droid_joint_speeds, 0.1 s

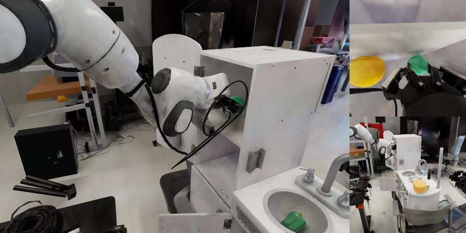R joints 16 37 4 -104 1 206 6, 796 285 461, 86 32 -40, -29 95 14, 54. Camera 404 -304 733, 24 87 -43, 96 -27 0

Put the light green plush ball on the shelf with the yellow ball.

[0.00, 0.01, 0.00, 0.01, 0.00, 0.01, -0.01, 0.84]
